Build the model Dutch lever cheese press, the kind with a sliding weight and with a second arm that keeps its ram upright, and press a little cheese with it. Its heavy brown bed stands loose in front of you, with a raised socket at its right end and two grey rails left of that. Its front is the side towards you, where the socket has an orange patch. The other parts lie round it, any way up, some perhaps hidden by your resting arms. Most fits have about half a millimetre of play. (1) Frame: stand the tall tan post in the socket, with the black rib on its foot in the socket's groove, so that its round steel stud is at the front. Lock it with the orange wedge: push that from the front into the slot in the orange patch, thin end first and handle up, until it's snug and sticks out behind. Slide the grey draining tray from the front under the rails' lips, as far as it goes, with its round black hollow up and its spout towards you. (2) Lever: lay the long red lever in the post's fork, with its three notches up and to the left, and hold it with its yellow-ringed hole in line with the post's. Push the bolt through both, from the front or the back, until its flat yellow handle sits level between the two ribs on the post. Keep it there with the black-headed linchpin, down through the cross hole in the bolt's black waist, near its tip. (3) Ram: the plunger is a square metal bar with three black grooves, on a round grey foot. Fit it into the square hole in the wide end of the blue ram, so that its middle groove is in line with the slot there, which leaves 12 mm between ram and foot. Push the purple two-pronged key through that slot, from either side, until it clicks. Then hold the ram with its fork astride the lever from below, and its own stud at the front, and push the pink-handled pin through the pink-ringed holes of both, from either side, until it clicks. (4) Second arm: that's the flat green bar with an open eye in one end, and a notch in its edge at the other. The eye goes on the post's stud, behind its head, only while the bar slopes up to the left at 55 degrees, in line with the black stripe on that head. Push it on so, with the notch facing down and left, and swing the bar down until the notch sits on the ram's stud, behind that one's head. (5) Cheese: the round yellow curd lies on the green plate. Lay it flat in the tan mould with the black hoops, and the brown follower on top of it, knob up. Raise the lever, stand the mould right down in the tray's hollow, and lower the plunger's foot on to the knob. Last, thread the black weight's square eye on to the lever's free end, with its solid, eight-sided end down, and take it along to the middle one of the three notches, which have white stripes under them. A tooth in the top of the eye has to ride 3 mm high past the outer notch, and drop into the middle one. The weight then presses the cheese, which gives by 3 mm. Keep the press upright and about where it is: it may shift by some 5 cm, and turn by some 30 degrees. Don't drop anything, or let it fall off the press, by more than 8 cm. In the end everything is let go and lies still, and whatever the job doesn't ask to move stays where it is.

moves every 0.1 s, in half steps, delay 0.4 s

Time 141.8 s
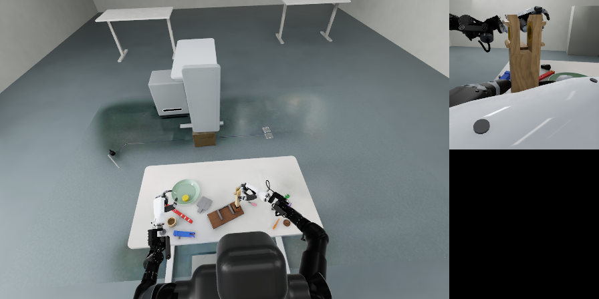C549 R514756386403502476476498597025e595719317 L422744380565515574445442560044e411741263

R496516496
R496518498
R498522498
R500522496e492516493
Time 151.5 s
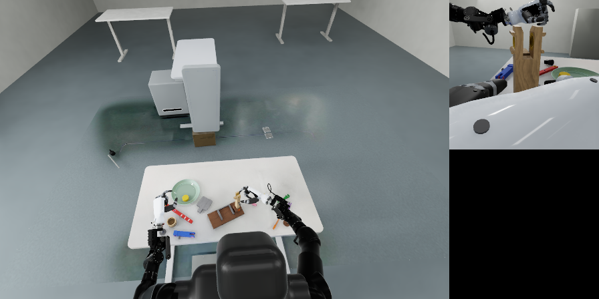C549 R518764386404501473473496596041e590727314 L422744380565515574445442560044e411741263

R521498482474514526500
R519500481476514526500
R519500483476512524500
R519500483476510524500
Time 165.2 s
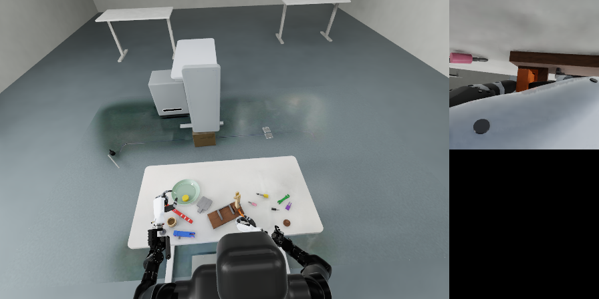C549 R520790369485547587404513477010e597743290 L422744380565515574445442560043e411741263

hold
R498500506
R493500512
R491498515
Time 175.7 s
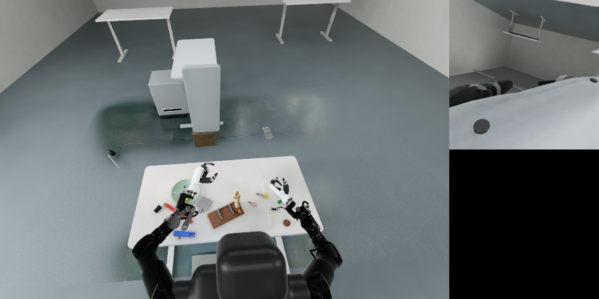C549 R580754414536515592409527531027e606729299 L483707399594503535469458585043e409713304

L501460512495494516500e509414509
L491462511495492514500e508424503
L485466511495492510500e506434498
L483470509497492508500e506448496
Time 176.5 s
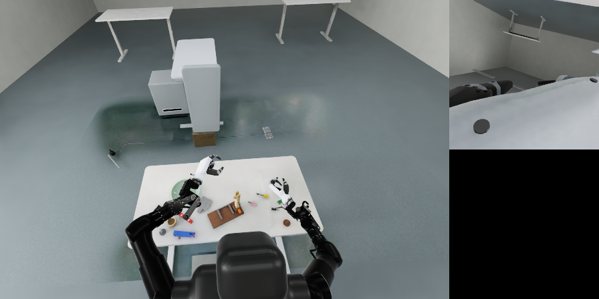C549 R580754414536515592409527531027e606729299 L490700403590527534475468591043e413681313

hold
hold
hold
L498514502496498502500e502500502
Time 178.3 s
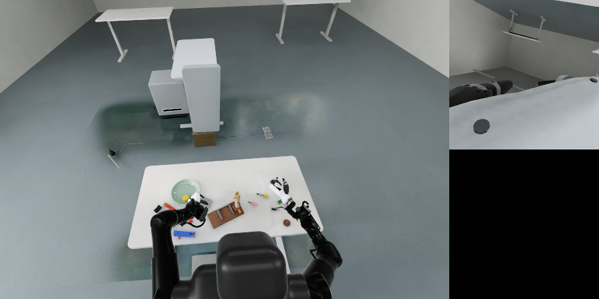C549 R580754414536515592409527531027e606729299 L461781388556577530433522571043e434685322

L497510492e510504501
L502502498
hold
hold
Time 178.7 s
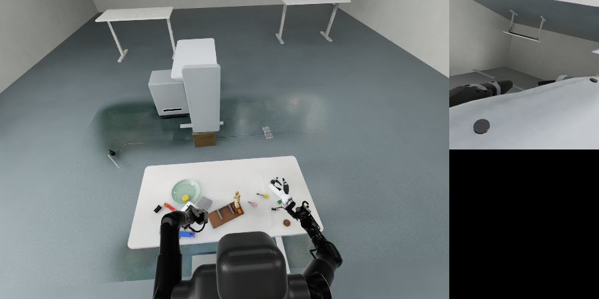C549 R580754414536515592409527531027e606729299 L449792380541587527421520558043e441689323

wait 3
L502502498
hold
L506512502
L510522505
L514526505
L512524503
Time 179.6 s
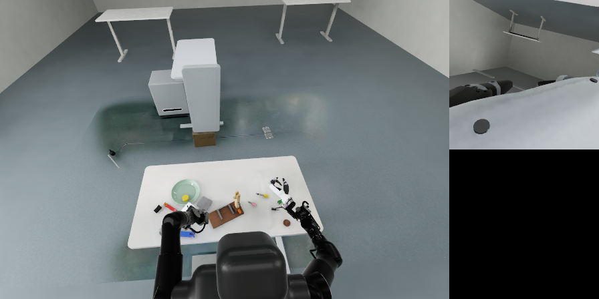C549 R580754414536515592409527531027e606729299 L448794379540588527420519557043e443689324

L508514501
L506514500
L506514504
L504512500500500500489
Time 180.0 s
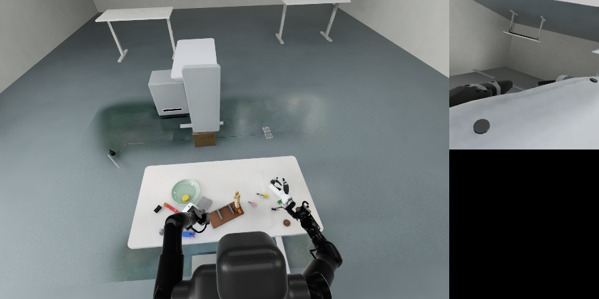C549 R580754414536515592409527531027e606729299 L450797381540588527420519557043e444693324

L502506498500500500489
L502502500500500500491
L502502502500500500495
L500502502500500500473
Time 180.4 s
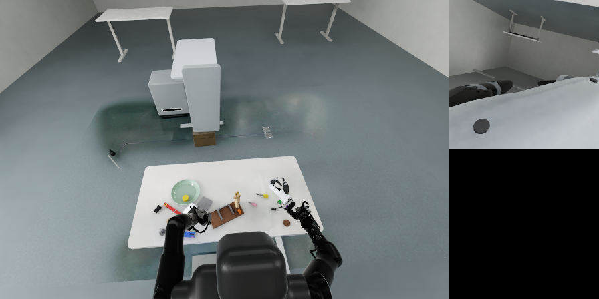C549 R580754414536515592409527531027e606729299 L451800381540588527420519557041e445696323

L500502500500500500475
L500502498500500500481
L500502498500500500481
L500502498500500500481
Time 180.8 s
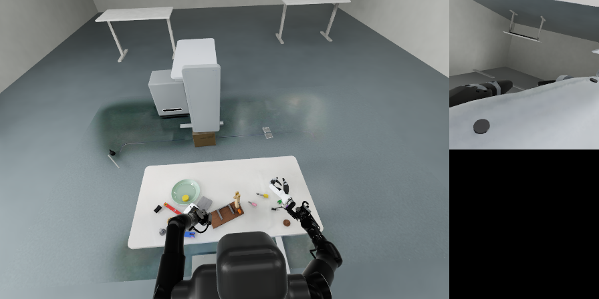C549 R580754414536515592409527531027e606729299 L452800381540588527420519557027e446696323

L500488498
L500476498
L498480504
L497476508
L498472504
L498464506
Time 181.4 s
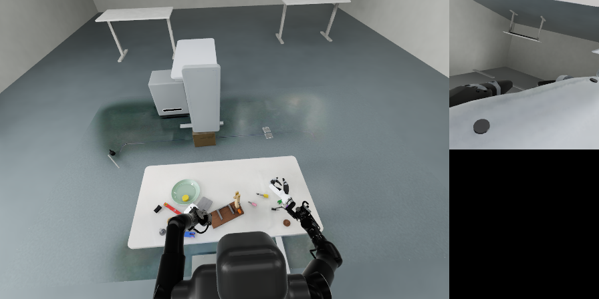C549 R580754414536515592409527531027e606729299 L452800380540588526421519558025e446696323

L498476506
L498488506
L498494504
L498496504
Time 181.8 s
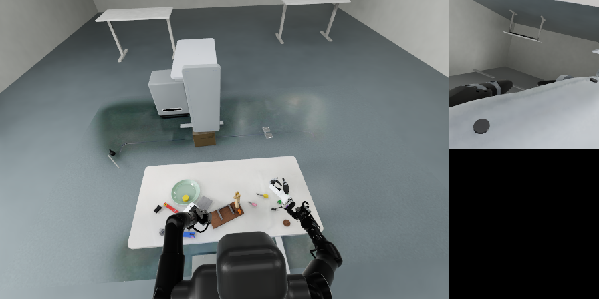C549 R580754414536515592409527531027e606729299 L452795380540588526421519558025e445692324

L500496502
L500498502
hold
hold
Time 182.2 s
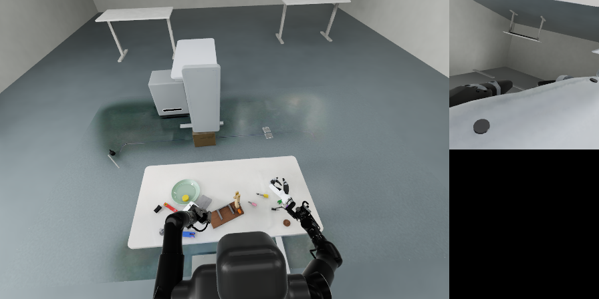C549 R580754414536515592409527531027e606729299 L452793381540588526421519558025e445690324

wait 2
L506502502498502496490e492502499
L521504512497506486490e472510498
L528504522500510474490e448520494
L513498535502510468490e427528489
L485486545506510468490e411532479
L446474550510506475490e406532471
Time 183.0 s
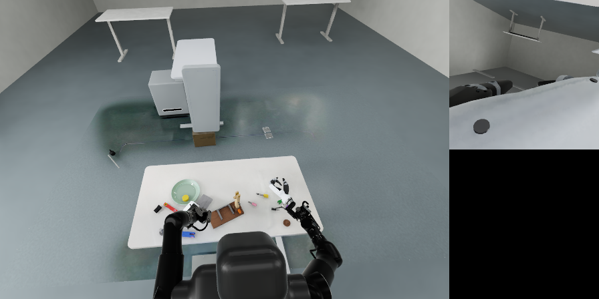C549 R580754414536515592409527531027e606729299 L454793382543587525422522559025e443690323

L409470543511502483490e408530463
L389474532509498491490e421524460
L392482518506496496490e438518465
L423492506e464510477
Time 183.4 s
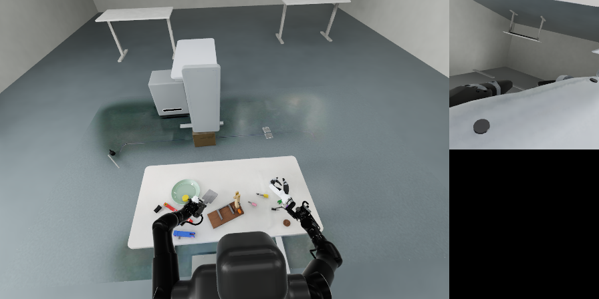C549 R580754414536515592409527531027e606729299 L460790389563575522434535567025e431694322

L464502497e485504489
L492502497
hold
hold
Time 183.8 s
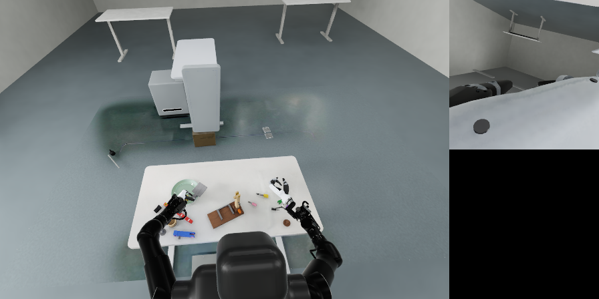C549 R580754414536515592409527531027e606729299 L441782397569567527439535571024e416699314

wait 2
L512502495500504496490e498502498
L540504481499512488490e494504496
L573504461494524475490e490504493
L605498440493534463490e487506489
L626480421492538451490e481508485
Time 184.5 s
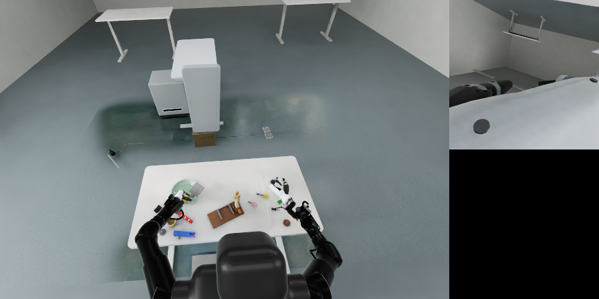C549 R580754414536515592409527531027e606729299 L439783397570567527439535571024e414700313

L638458402490542441490e479510482
L635430390491542433490e477510480
L621402381489540427490e476508478
L599376381488538423490e476508478
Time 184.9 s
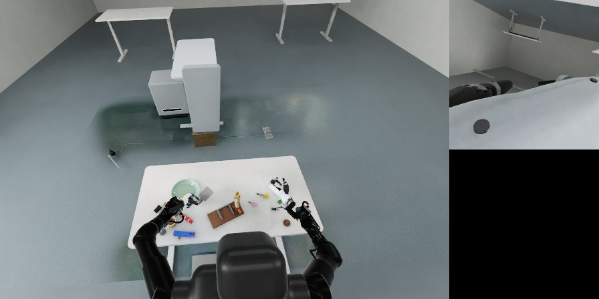C549 R580754414536515592409527531027e606729299 L457781387586550509463549579024e412701311

L570360389488532423490e478508478
L541358403487526429490e478506478
L516368419489522435490e481504481
L499386438488516445490e485504483
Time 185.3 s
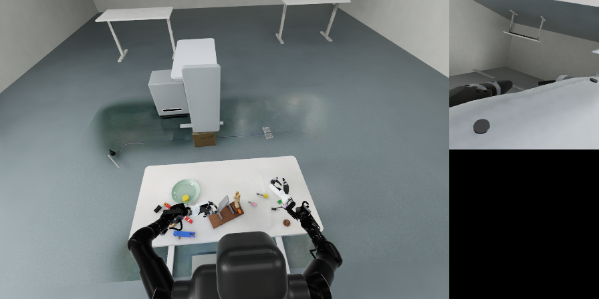C549 R580754414536515592409527531027e606729299 L482766367598508481511559580024e408702308

L493416457489510459490e487502487
L492452477494506477490e493502491
L497482492499502492490e496500496
hold
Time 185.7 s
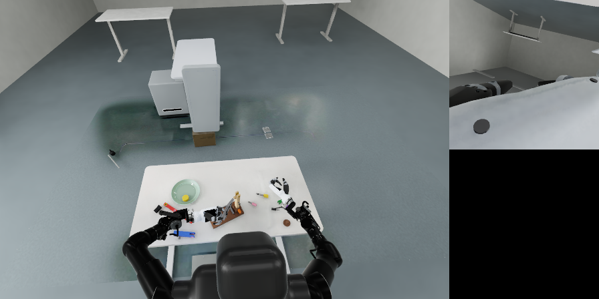C549 R580754414536515592409527531027e606729299 L492735346581456462557546568024e404703304

hold
hold
hold
R500500500502502498500e498502500
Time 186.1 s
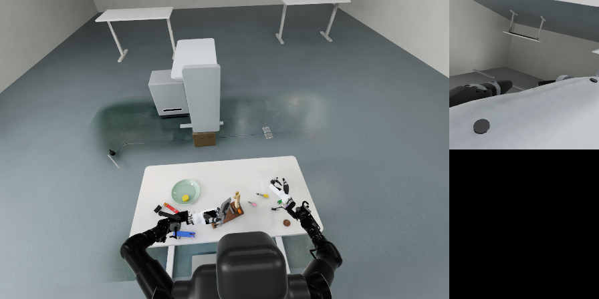C549 R580754414536515592409527531027e606729299 L490723340569439461569536563024e402704302

R500500502502502496500e498502500
R496502502501498490500e498500504
R496500506503498484500e498498506
R497496510506500478500e495496508
R495492512508500475500e495496510
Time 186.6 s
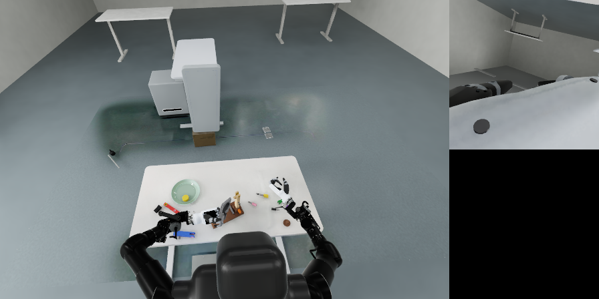C549 R580753414536514592409527532027e606730299 L490723340569439461568536563024e402704302

R493488514510498471500e495494512
R493484516511498467500e493494514
R493478518513498463500e493494516
R489474519517498459500e491492517
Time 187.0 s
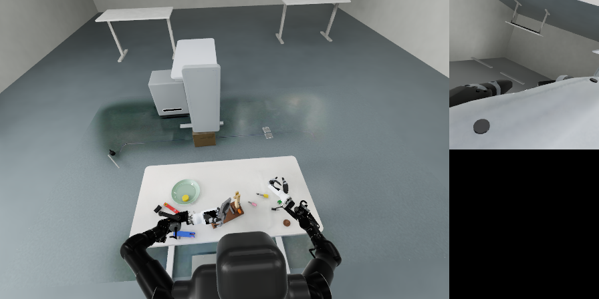C549 R578754415536507593413538531027e606729301 L490723340569439461568537563024e402704302

R486468521519498457500e491492519
R482460521521496455500e491490519
R478452520526496454500e489488519
R472446520528496452500e488488521
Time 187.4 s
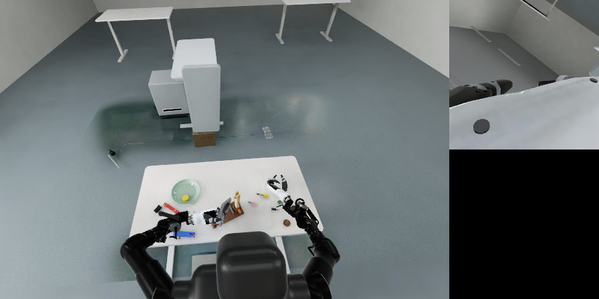C549 R576751418534490593425557533027e604728303 L490723340569439461568537563024e402704302

R464438519530494452500e486486521
R459432517534492452500e486486521
R451428512538490451500e486484521
R443426506540488451500e486484521
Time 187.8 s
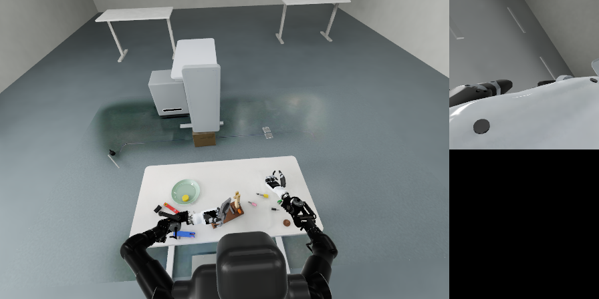C549 R573746421526469591444572541027e603726306 L490723340569439461568537563024e402704302

R436422499540486451500e486482521
R426424493542486451500e486480521
R419426486544484453500e484480523
R411432477546480453500e482480521
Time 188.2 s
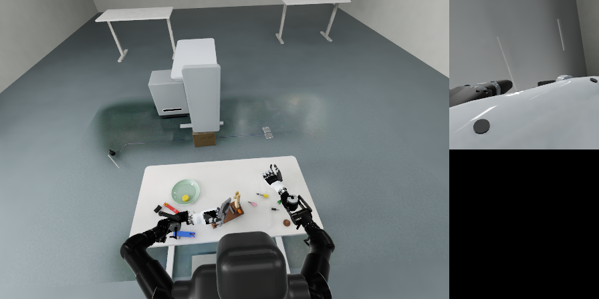C549 R563733424501439580472576558028e600723311 L490723340569439461568537563024e402704302

R408438469545478455500e484480521
R404448463543476455500e485478519
R403458455543474457500e485478519
R408468449541472459500e485478519
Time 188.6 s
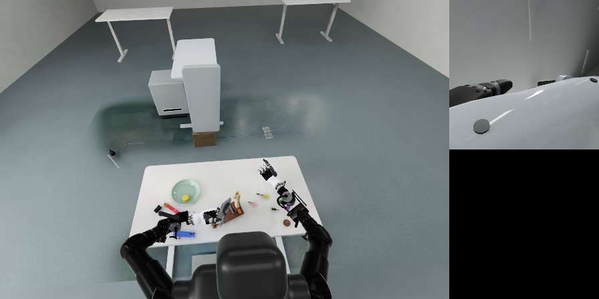C549 R548720422467424556491562578028e597719315 L490723340569439461568537563024e402704302

R410480445539470459500e485478517
R414490441539470459500e485478517
R420500440535470460500e485478515
R428510439533470460500e487478513
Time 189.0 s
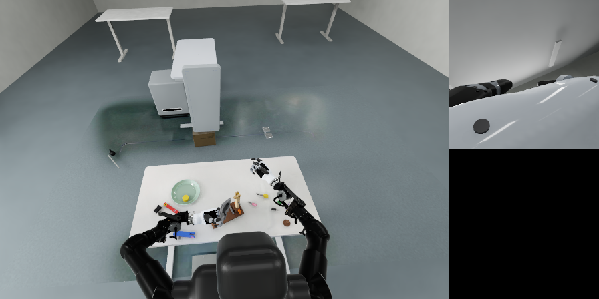C549 R532712415438427528494540591028e595715319 L490723340569439461568537563024e402704302

R438520439531470462500e487478513
R448526442527470464500e485478513
R458530447525472466500e485480511
R466534451522472468500e487482509
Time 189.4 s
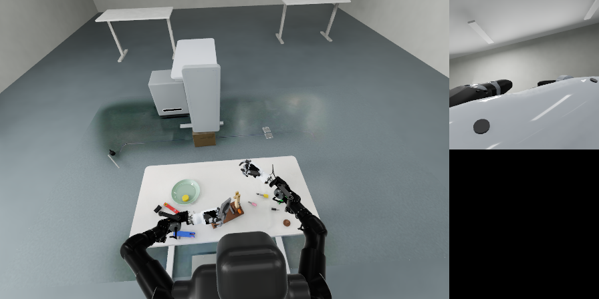C549 R514712402414450491481516597028e591710322 L490723340569439461568537563024e402704302

R473536454518474467500e487482509
R481536460516478469500e491482507
R489534465514480473500e492484505
R492532469512482477500e492486505
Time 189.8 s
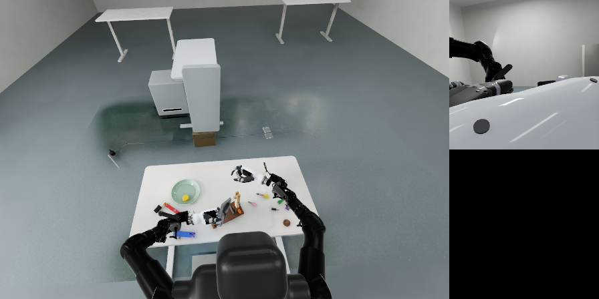C549 R506718392409475468466505594028e589707324 L490723340569439461568537563024e402704302

R496528474510484479500e492488505
R500524478507486481500e494490504
R501520484505490486500e494492504
R501516488503492490500e496494502
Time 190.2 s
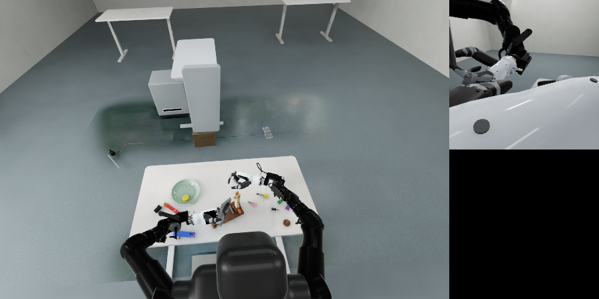C549 R502726385412501452452503588028e587703325 L490723340569439461568537563024e402704302

R501510492503494492500e496498502
R498504494e498498500
R498502496
R498502496
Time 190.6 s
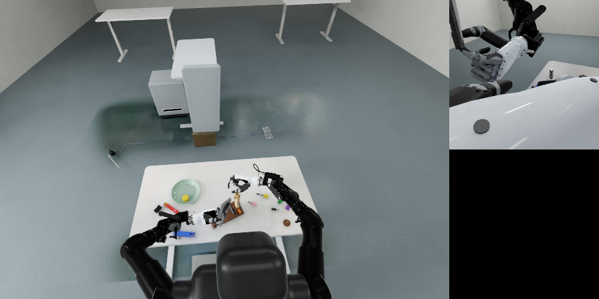C549 R503731381418516445444505583028e586701326 L490723340569439461568537563024e402704302

hold
hold
hold
R497492484500492500500e500496500
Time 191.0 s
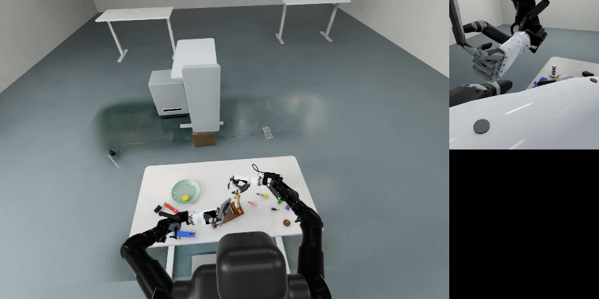C549 R503732380420518444443505582028e586701326 L490723340569439461568537563024e402704302

R490474449504474496500e496486504
R486454417509454493500e490476505
R493442405509448491500e485470507
R500448416505456490500e488470505
R504466446503472492500e492478503
R501484480500490496500e496490502
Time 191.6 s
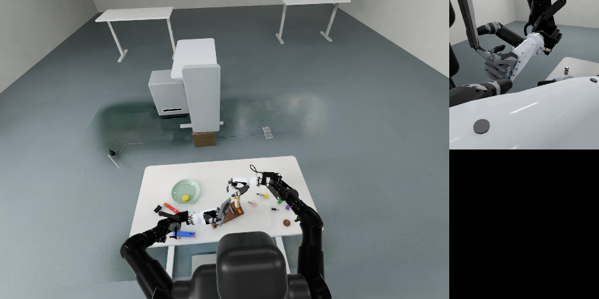C549 R502730375425520437436506577028e585700327 L490723340569439461568537563024e402704302

R498496496
hold
hold
hold
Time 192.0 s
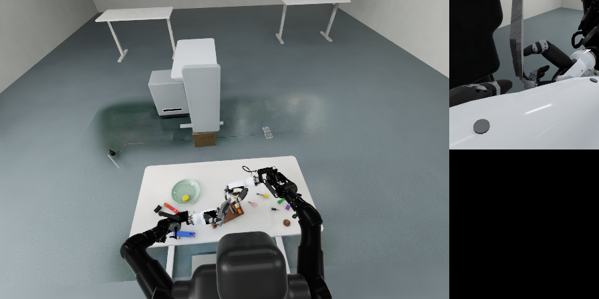C549 R502721359450527418416509554028e583694328 L490723340569439461568537563024e402704302

hold
R500498500
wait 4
R499500492502500500500
R497502486504502498500
R499504484
R501504486502504498500
R499502488
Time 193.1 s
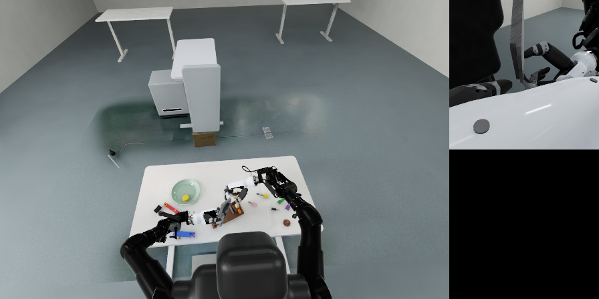C549 R501720358450527418416509553028e583694328 L490723340569439461568537563024e402704302

R499502488e512484495 Le497512492
R495504490e508482497 Le495514490
R494500494 L498506498
R494500494
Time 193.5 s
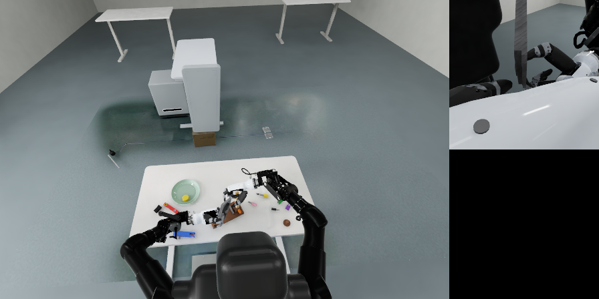C549 R501720355449530419417509555028e587694326 L490723340569439461568537563024e402704302

R496504494
R496504494
R496504496
R496504494e502484498
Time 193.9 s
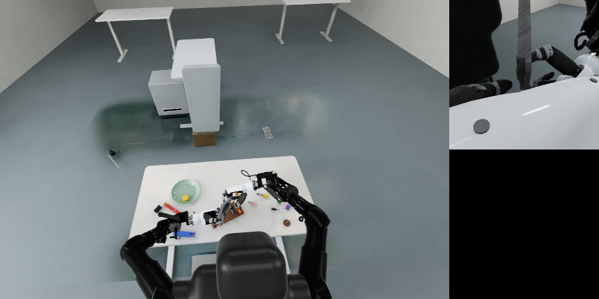C549 R500721353449530419417509555028e589692326 L490724340569439461568537563024e402705301

R496504494e502482498
R496496496
R496498496
R496504496
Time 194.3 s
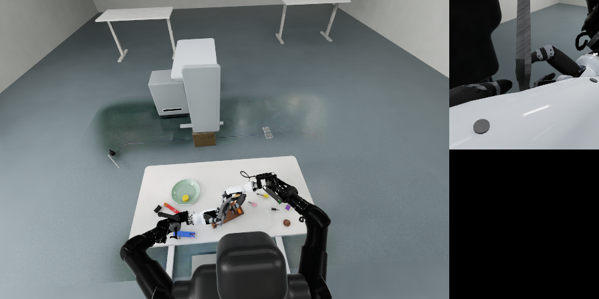C549 R499722351449529419417509555028e589692326 L490723340569439461568537563024e401705301

R496504494
R496504494
R498502496
R500502500502500498486
